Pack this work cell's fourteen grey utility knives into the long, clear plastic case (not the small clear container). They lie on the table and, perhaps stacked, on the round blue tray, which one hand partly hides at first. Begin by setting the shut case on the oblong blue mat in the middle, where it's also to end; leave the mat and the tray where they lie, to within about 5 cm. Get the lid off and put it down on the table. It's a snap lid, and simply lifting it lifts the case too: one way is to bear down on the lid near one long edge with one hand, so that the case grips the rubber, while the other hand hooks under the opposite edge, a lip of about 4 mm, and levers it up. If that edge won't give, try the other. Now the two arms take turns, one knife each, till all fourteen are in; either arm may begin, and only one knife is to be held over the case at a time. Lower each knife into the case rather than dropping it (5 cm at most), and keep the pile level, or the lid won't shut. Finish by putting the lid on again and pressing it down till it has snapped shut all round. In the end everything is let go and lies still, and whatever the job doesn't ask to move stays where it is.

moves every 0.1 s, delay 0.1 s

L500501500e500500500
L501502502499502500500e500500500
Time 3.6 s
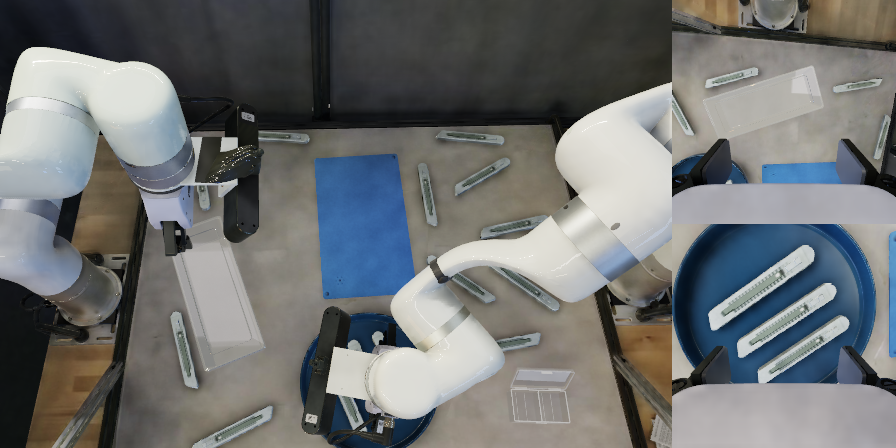C564 R515721283497599514485513402089e602617324 L440667331486599507491491599089e344607323

L501505504498504500500e501500499
L501508505497504501500e502499498
L501511507497505501500e503499498
L501514509496507501500e503499498
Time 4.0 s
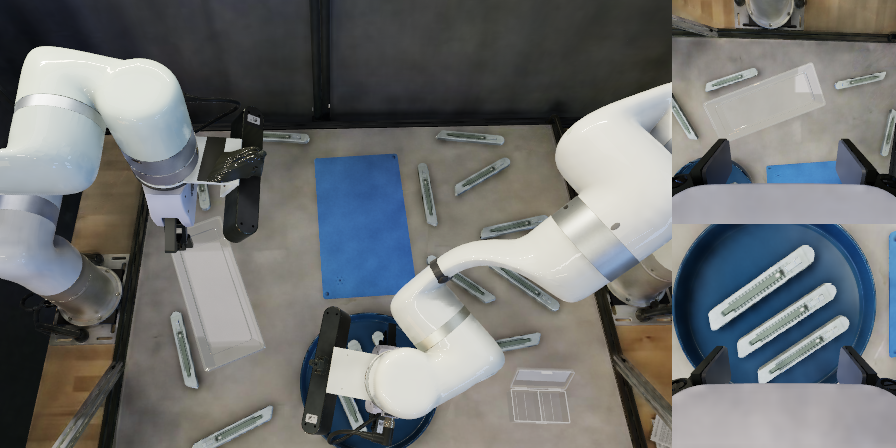C564 R515721283497599514485513402089e602617324 L441670333487599505499495600089e345607323

L500516510495509501500e503499497
L500518512494509501500e503499497
L500519513494510500500e504499496
L499521514493511500500e504499496
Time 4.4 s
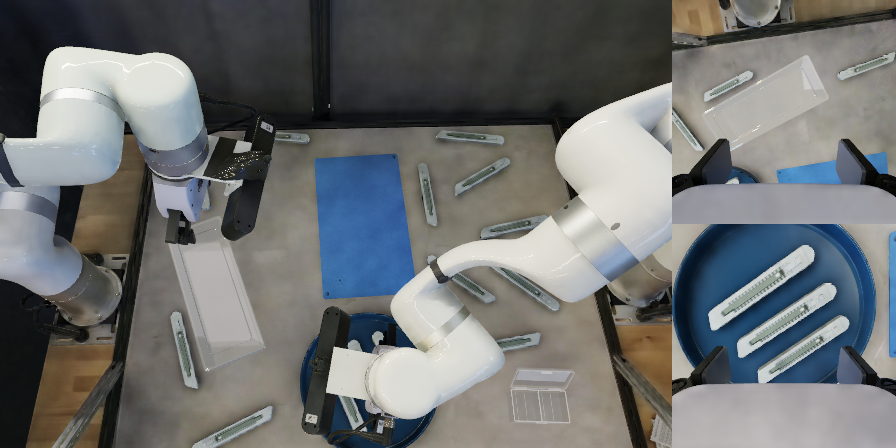C564 R515721283497599514485513402089e602617324 L442676337487599500513502599089e346607322

L498522514493511499500e504498496
L497524516493511499500e504498497
L495525516493512498500e505498497
L494526516493513498500e505498496
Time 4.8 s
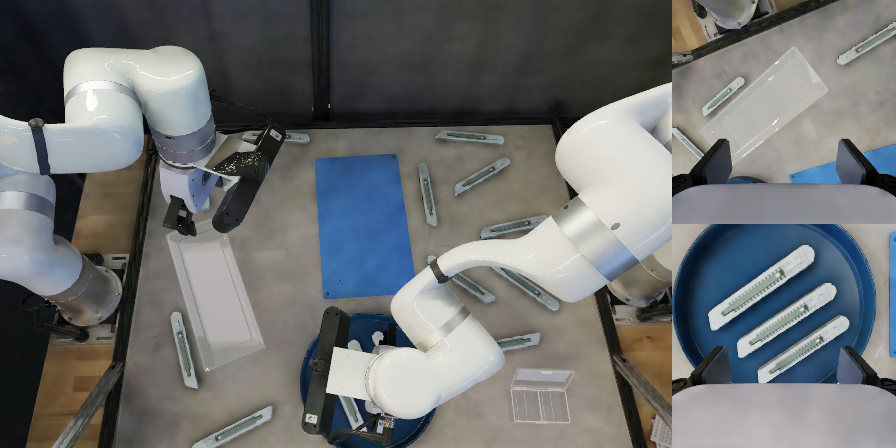C564 R515721283497599514485513402089e602617324 L442685344489599492532511594089e348606320

L493526516493513497500e506498496
L492526516493512496500e506498497
L491526516493512496500e505498497
L490526515494512495500e506498497
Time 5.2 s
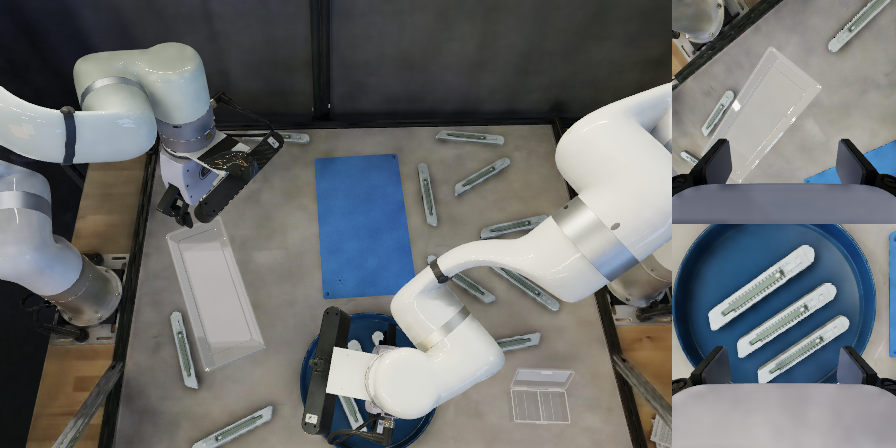C564 R515721283497599514485513402089e602617324 L439696351493598484555518582089e350606318

L488526514494512495500e505498497
L487526513495512494500e505498498
L487525512495511494500e505498498
L486524511496511494500e505498498
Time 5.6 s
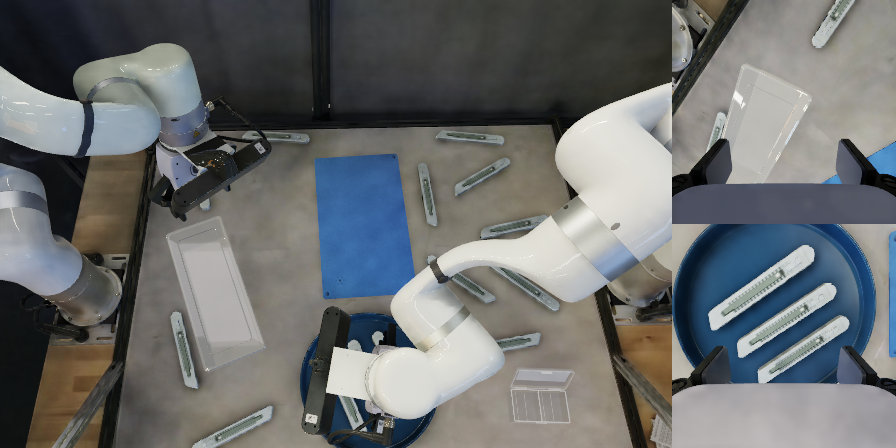C564 R515721283497599514485513402089e602617324 L435706357499597477572517567089e352605317

L486523510497510494500e505498498
L486522508497509494500e505499498
L486520507497509494500e505499499
L486519507498508494500e504499499
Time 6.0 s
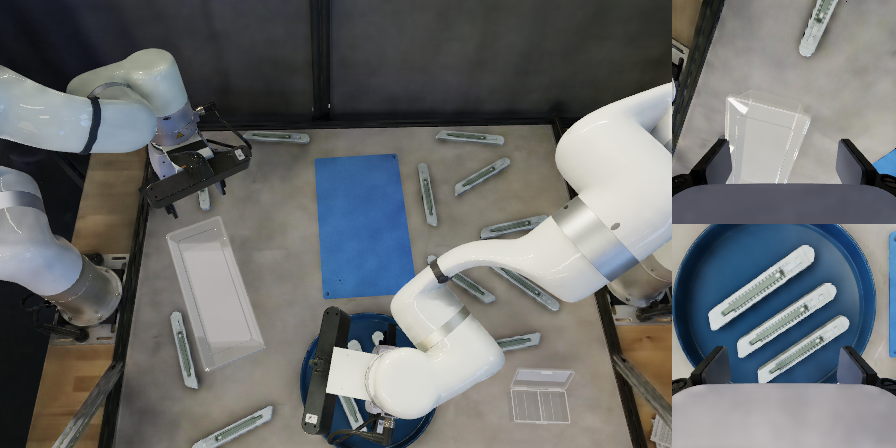C564 R515721283497599514485513402089e602617324 L431714361504597474582512555089e354604317

L487518506499507495500e503499499
L487516504499506495500e503499499
L489514503499506495500e503499499
L490512502500505496500e503499499
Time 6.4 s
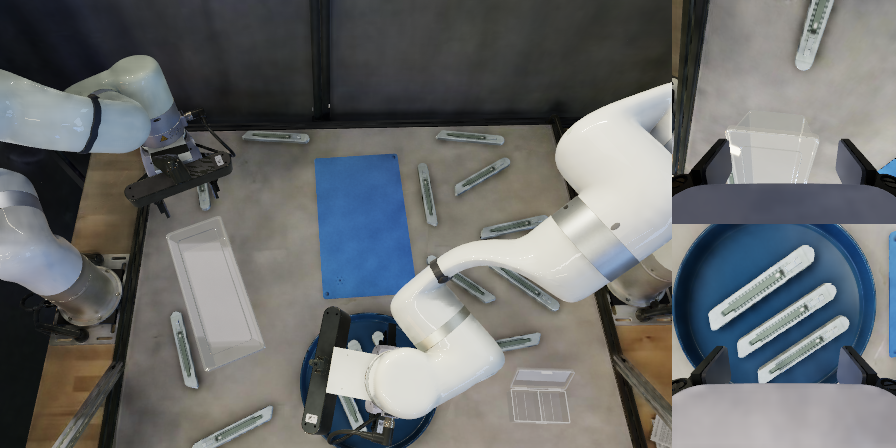C564 R515721283497599514485513402089e602617324 L426721364510596472590503544089e355604316

L491510501500504497500e502499499
L493508501500503498500e502499500
L495505501500502499500e502499501
L497503500e501500501
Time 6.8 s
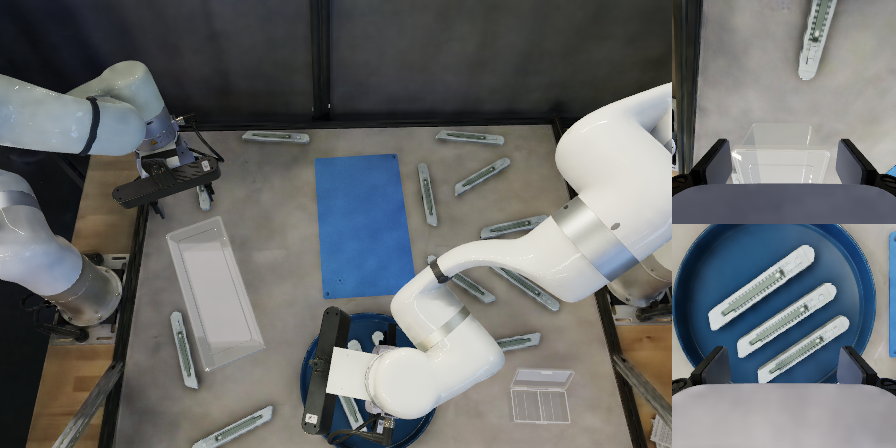C564 R515721283497599514485513402089e602617324 L423724364511595472592500539089e356604316

Le501500501
hold
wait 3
R497500500500502501500e499501500
R488502500499506503500e495504499
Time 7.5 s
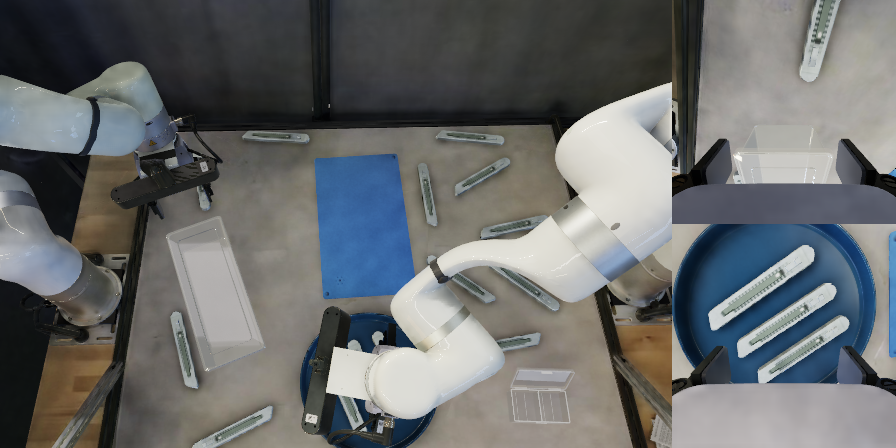C564 R515721283496599514484513402089e601617324 L422725364511595472592500539089e356604316

R475504500497511506500e491508497
R464505502496516509500e487511495
R455505504496520511500e484515494
R449506505495522513500e482518493
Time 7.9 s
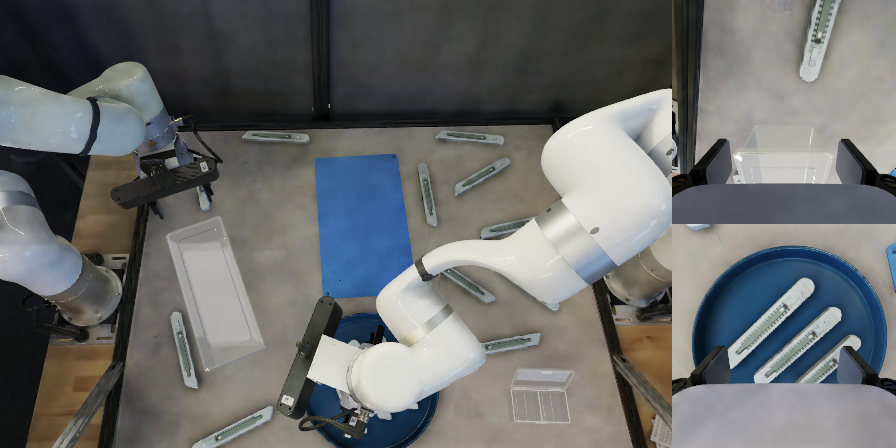C564 R501723283487599511461504408089e597621322 L422725364511595472592500539089e356604316

R445506507494523514500e482520492
R445505508494524515500e482522491
R445503508494523515500e483523491
R449502507493520515500e484523491
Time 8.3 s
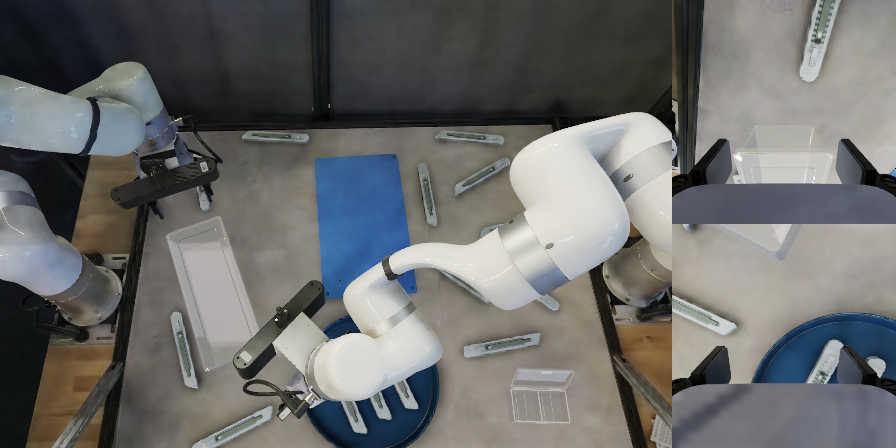C564 R482725284471595509435487425089e591628319 L422725364511595472592500539089e356604316

R454500507493518515500e487521492
R461499506494516512500e489519493
R468498503495512510500e490517494
R476497501496508508500e494513495
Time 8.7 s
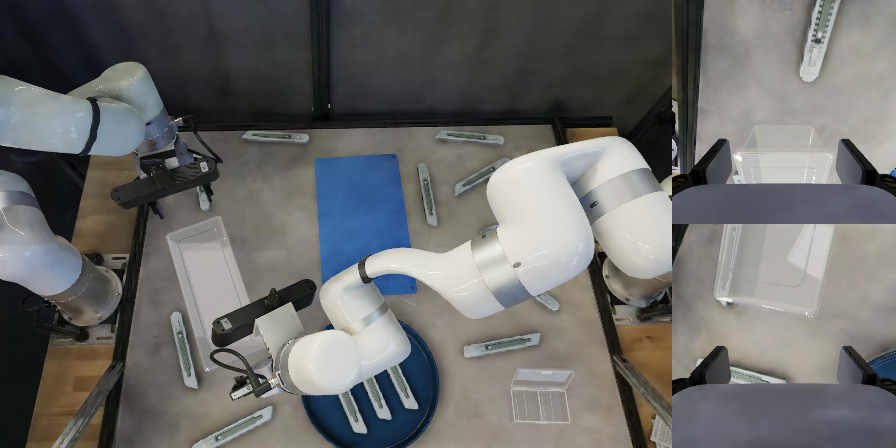C564 R464725286455589509422466447089e586637316 L422725364511595472592500539089e356604316

R487499501498505505500e497507497
R495500501499502502500e499503499
hold
hold
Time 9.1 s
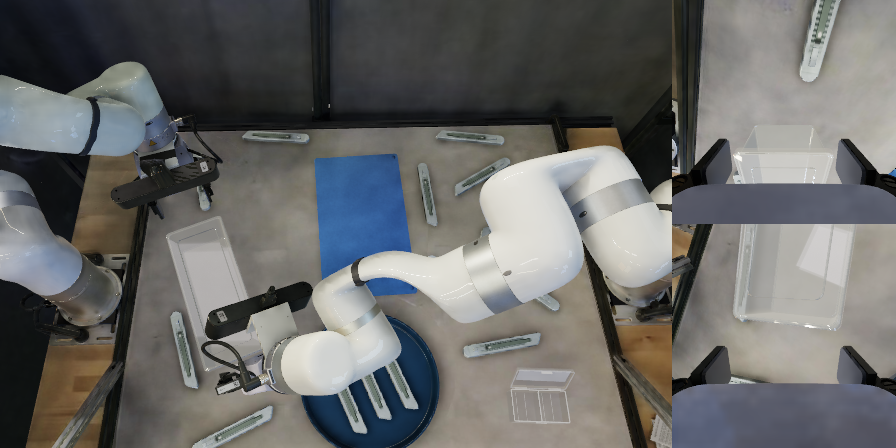C564 R459725286450586509421460453089e584640315 L422725364511595472592500539089e356604316

hold
hold
R497503500500500500460 L501505499500500499461
R495507501500500500460 L501509497500500499461
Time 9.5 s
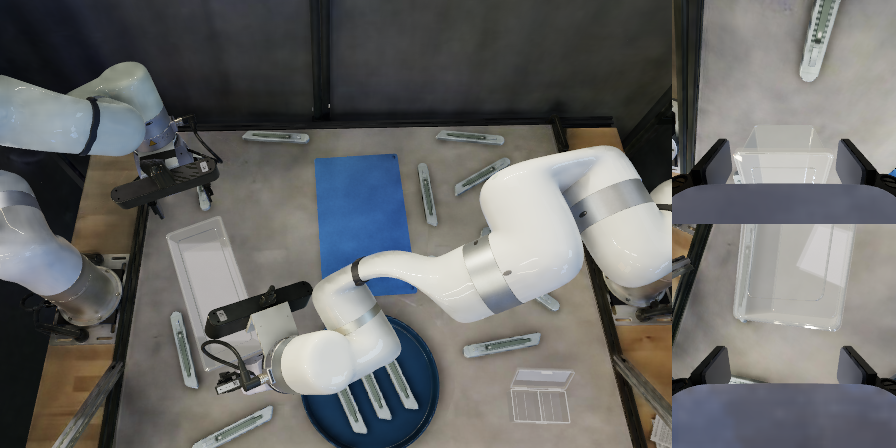C564 R459725286450586509421460453085e584640315 L423725364512595472592500539085e356604316

R494510501500500500460 L500512495499500501469
R494510502500500500460 L501512496499501501489
R494509501500500500460 L501512496
R494509501500500500465 L500511495
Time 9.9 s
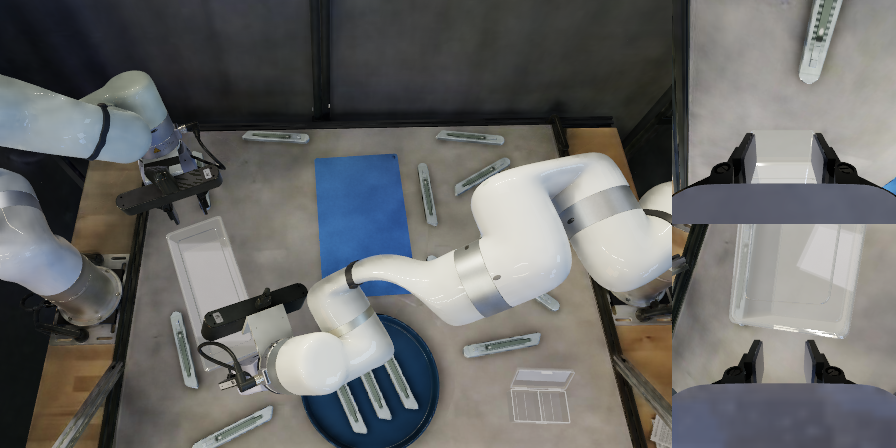C564 R456729287450586509421460453028e582644315 L423729363512595472592500538051e359603319

R496506500500500500481 L500507496
R497505500 L500506497
R496506500 L501507498
R496506501 L500507497
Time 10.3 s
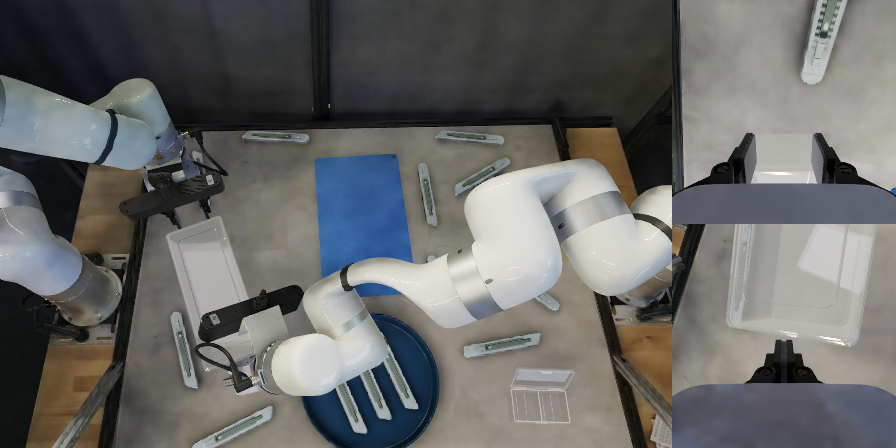C564 R455731287450586509422460453000e580647314 L424733362512595472592500538051e361602321

R497506501 L500507497
R497505500 L501507498
R497505500 L500506498
R497505500 L500505498
